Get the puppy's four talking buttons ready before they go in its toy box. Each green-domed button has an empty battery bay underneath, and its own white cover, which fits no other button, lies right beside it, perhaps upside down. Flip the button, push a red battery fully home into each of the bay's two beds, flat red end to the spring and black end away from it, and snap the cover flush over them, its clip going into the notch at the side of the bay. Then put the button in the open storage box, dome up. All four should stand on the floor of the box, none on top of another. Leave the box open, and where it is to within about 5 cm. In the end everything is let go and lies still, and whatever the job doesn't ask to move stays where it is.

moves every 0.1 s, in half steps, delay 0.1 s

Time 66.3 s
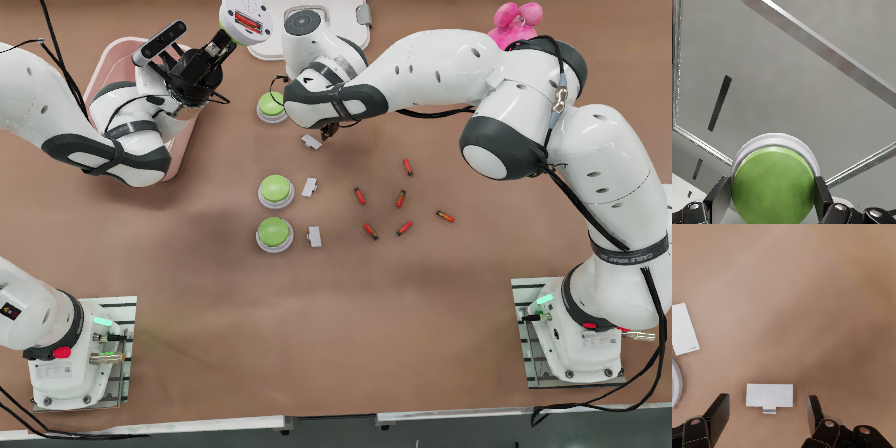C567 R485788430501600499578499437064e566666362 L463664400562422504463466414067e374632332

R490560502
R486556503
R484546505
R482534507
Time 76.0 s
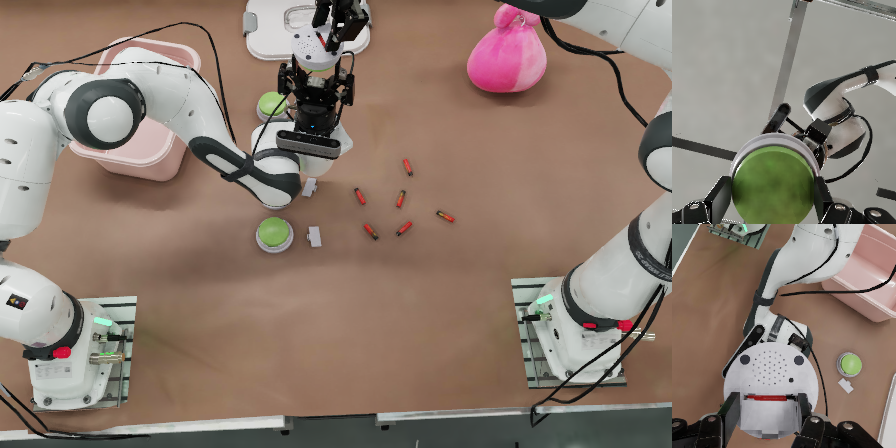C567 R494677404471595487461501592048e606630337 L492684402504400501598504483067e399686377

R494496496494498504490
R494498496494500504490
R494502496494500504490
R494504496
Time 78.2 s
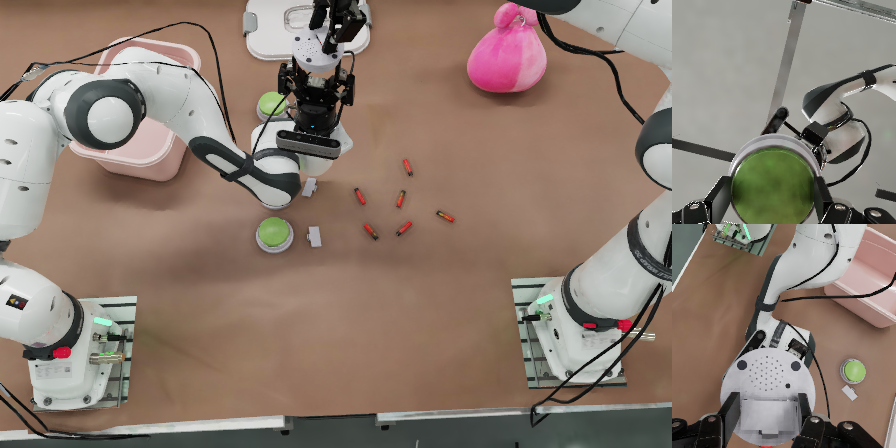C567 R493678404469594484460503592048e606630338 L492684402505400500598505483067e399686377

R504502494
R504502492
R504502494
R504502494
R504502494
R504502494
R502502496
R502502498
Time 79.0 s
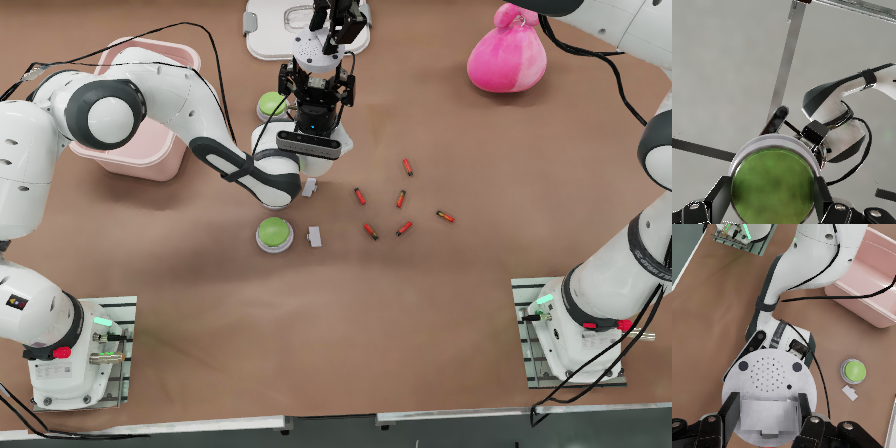C567 R493678403469594484460502592048e606630337 L492684402505400500598505483067e399686377

hold
hold
R500496502
R500496502
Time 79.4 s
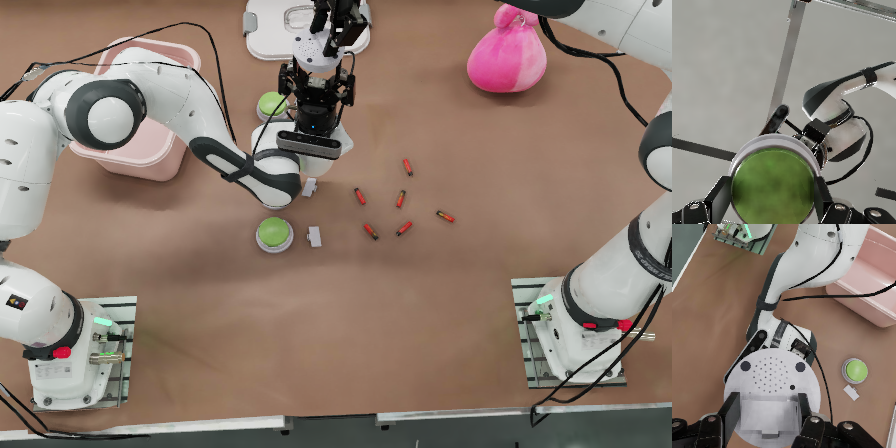C567 R494679403469594484460503592048e607629337 L492684402505400501598505483067e399686377

R500496500
R500496500
R500496500
R500496502
R500496502500500500517
R500496502500500500517
R500496502500500498517
R500496502500500498512
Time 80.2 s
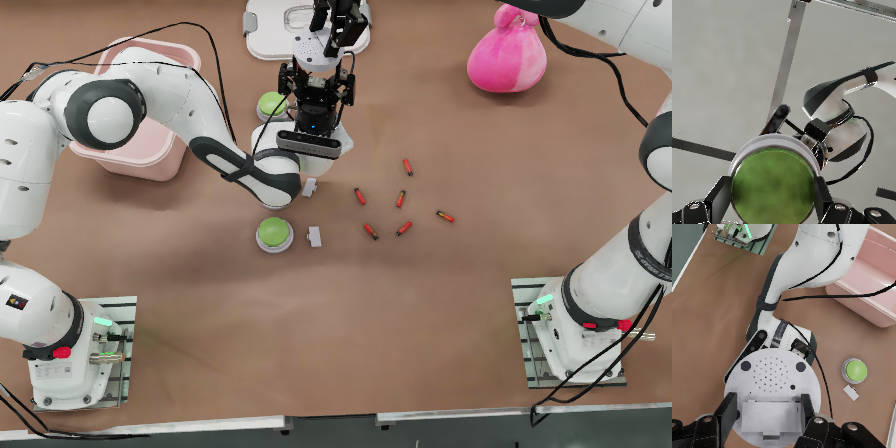C567 R494679403469594484460503592058e607629337 L492684402505400501599504483067e399686377

R502488502
R502478502 L502502496
R502464504 L502502496
R502454506 L502502496
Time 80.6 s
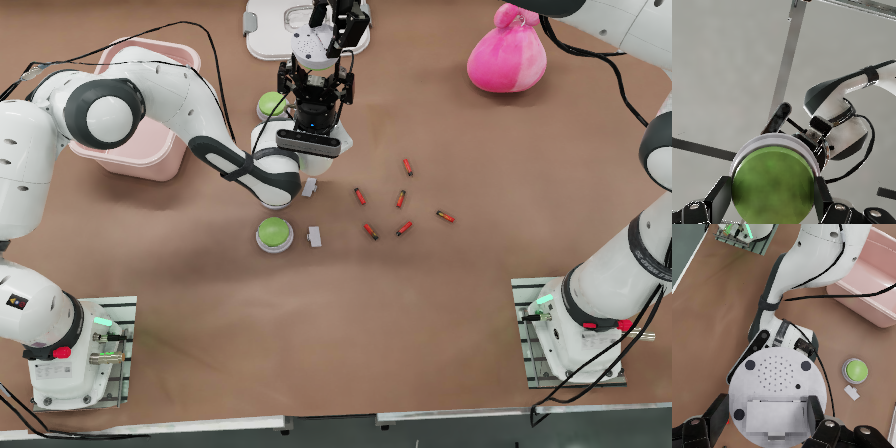C567 R494678402469594483460503591065e607629337 L492684402504400501599504484067e399686377

R506464502504500494500 L502504496
R510478498507502486500 L502504496
R521498487511502473500 L502504496
R527510473516502459500 L502504496
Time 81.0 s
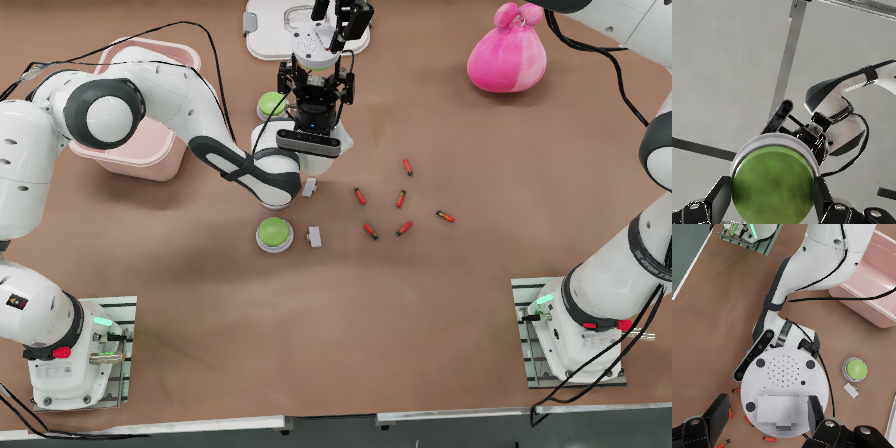C567 R496673401472595484458503591065e606629337 L492683402504400501599504484067e399686377

R521510471518502459500 L502504496
R513508477516502465500 L502504496
R500508494511502479500 L500504496
R496512510507502488500 L500504498
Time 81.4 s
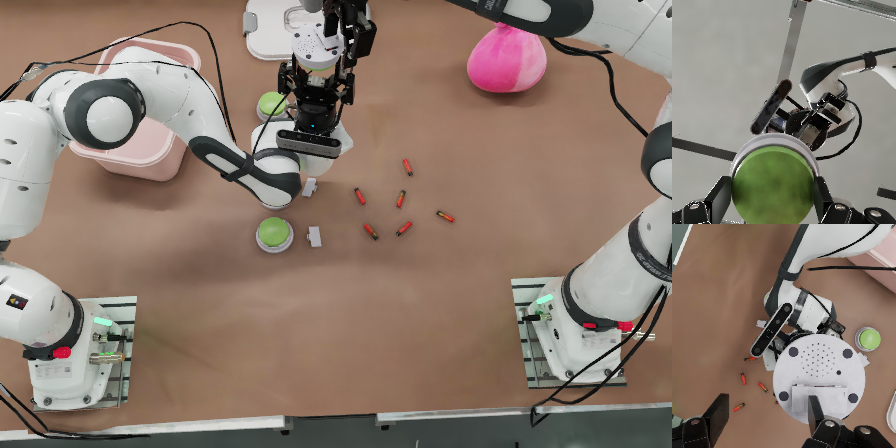C567 R501675394490599491458504591065e605630335 L492684402504400501599504483067e399686377

R493516520504504494500
R491520520502504496500
R491520518
R491522518
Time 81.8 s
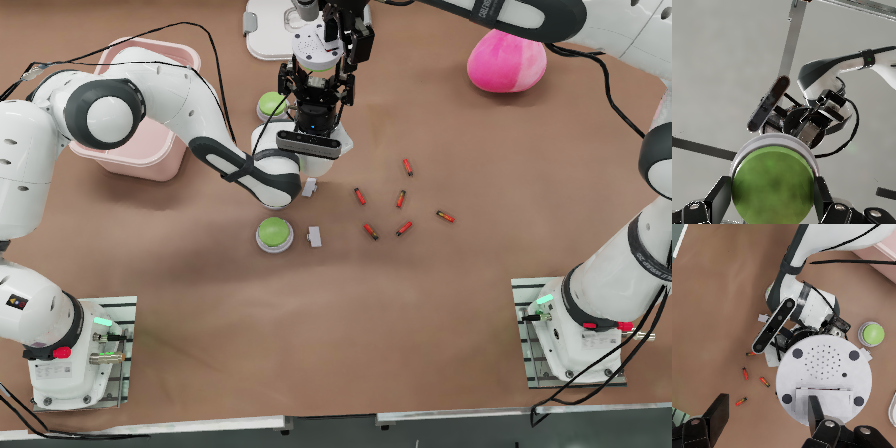C567 R501677394493599492458505591065e604630336 L492684402505400501598504483067e399686377

R491522516504504498500
R491524516504504498500
R491524514506504498500
R491526514506504498500
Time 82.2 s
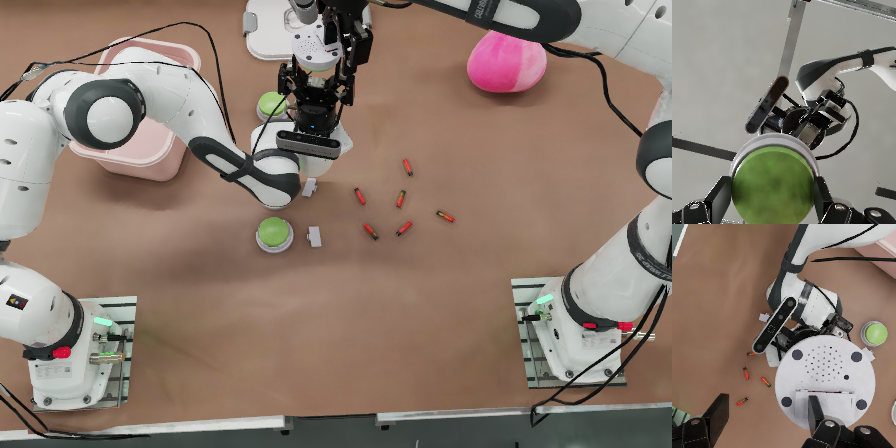C567 R501678394494599491458506591065e604630336 L492684402505400501598505483067e399686377

R491528514506504500500
R491528514506504500500
R493526512506504500500
R493524512506504498500
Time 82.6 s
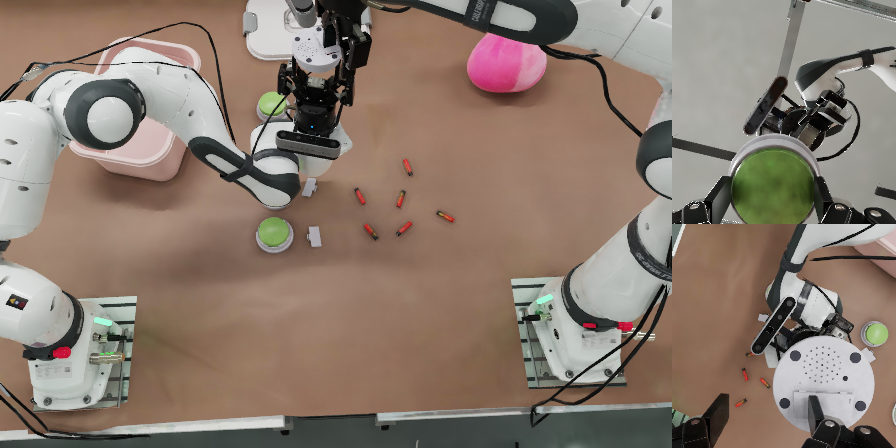C567 R500680394494599491458506591065e604630336 L492684402505400501598505483067e399686377

R496520510506502498500
R496518510506502498500 L500496498
R496518510506502498500 L500496498
R496518510506502498500 L500496500
R496516510506502498500 L500496500
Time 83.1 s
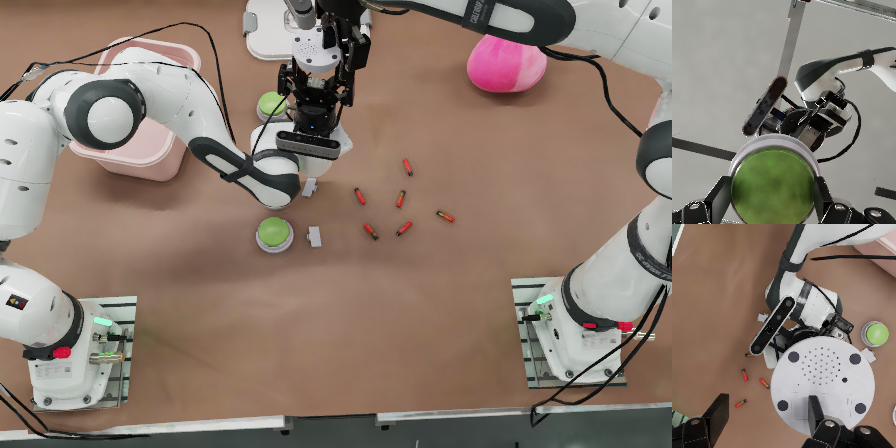C567 R500681394494599491458506591065e604630336 L492684402505400501598505483067e399686377

R496514510 L500496500
R500496508 L500496500
R502480508 L502494498
R502468508 L502494498
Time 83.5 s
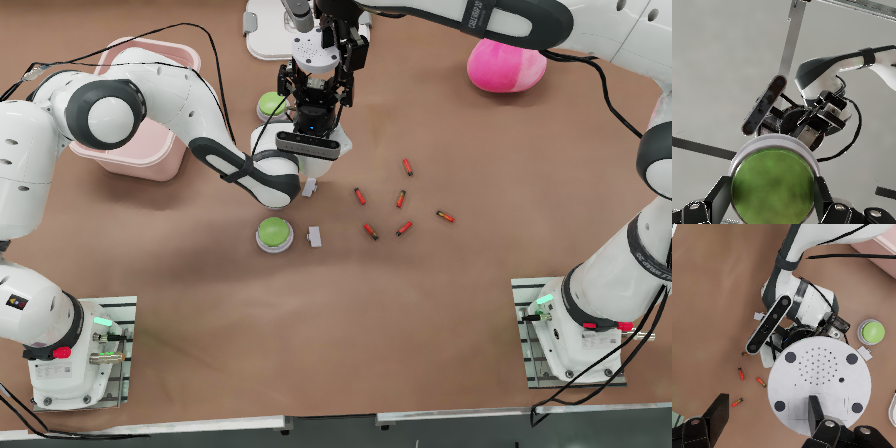C567 R500682395494600493459504591065e604630336 L492685402505400501598505483067e399686377

R502456510 L502494500
R495456526
R488456539 L500502504
R479462553 L500506504
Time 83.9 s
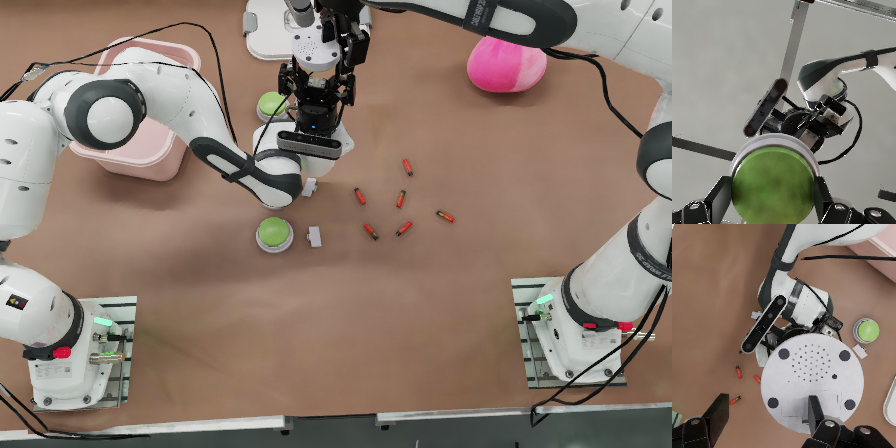C567 R500679396494600495459502591065e603630337 L492683401503400501598503483067e399686377

R475470563 L500508504
R478476551 L500508504
R484480537 L500506502
R491480522 L500504502
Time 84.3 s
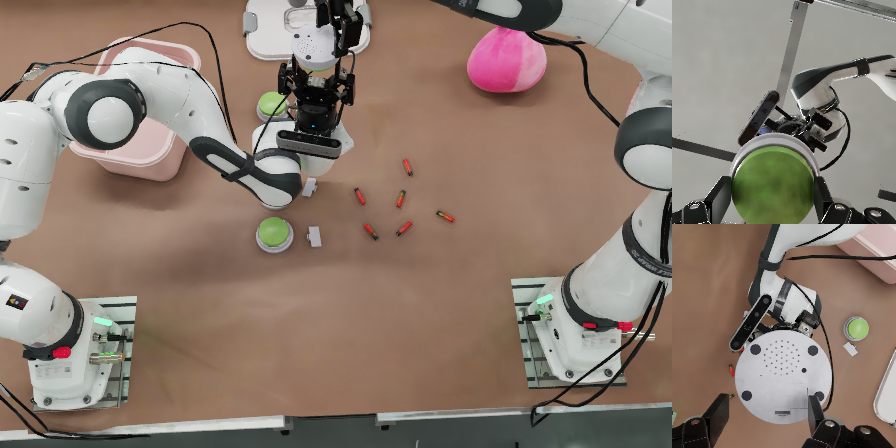C567 R497677403494600495460502591065e599632341 L492684402504400500598504483067e399686377

R497478512
R502476506
R502478506
R500480506
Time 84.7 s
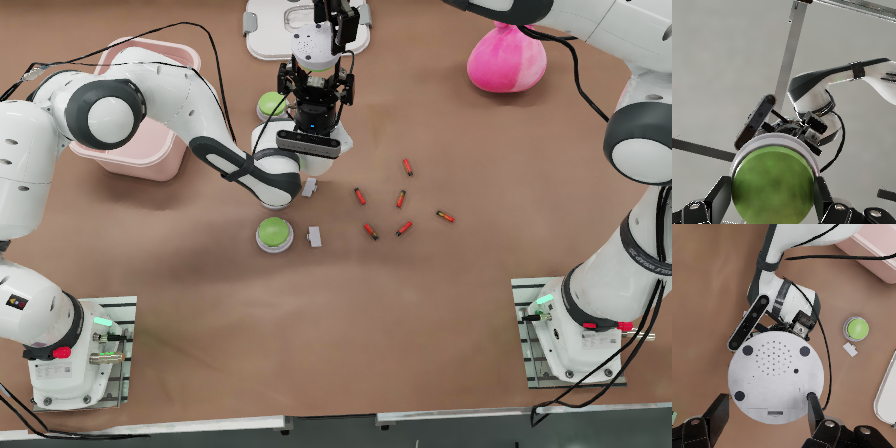C567 R497677404495600494460503591065e597634343 L492684402504400500599504483067e399686377

R496482508
R496488508
R496492506
R498496502
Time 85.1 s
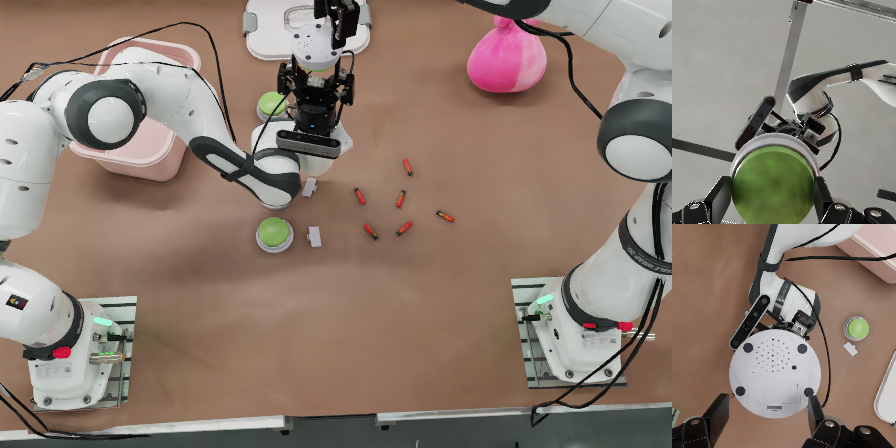C567 R497675404495600493460504591065e596634345 L492684402504400500599504483067e399686377

hold
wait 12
R510492500
R518484501 L500500502
R536464504500502500467
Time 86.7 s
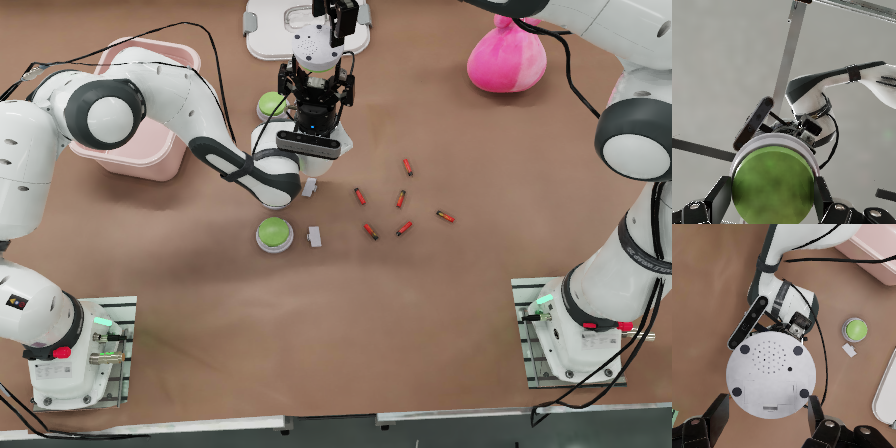C567 R496674405494600493459504591065e596634345 L492684402505400500598505483067e399686377

R552446507500502500467 L500500502500498502490
R552476501500514500468 L490508510499492516490
R544512494498522500483 L479514515501484530490
R535580482498542498500 L457526528503474558490
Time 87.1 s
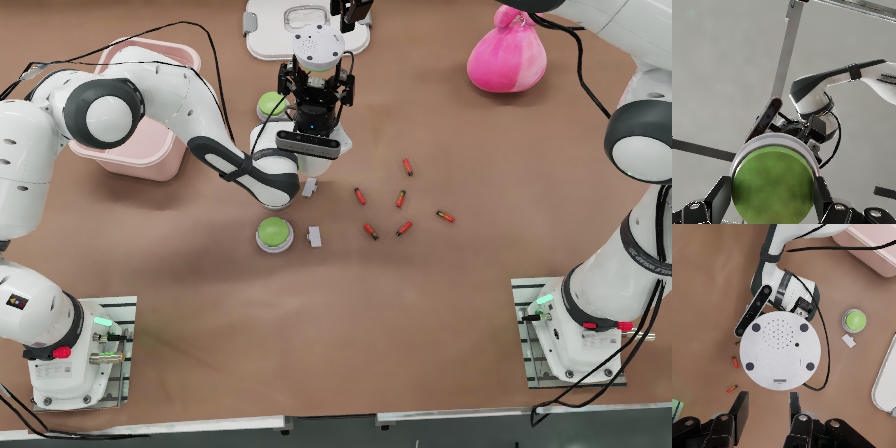C567 R503669405495600495462503592033e599633343 L492685402508400501599507485067e397684377

R530636469496558498500 L438534535506466580490
R530676459496570498500 L424538538511460597490
R538692452496574498500 L416536536517460605490
R543694448498578498500 L417534528523462609490
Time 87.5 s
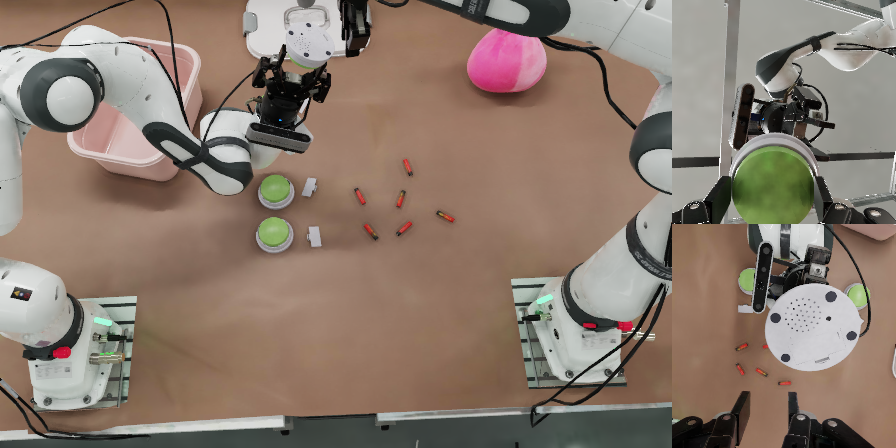C567 R506686404498600496486504599031e604630337 L485692411543410503590543501067e385668374

R543688446498580500500 L423530518529466610490
R537684446500580500500 L429528513535472608490
R531680447500580502500 L431526513539478606490
R522678451502580502500 L431526517541486602490
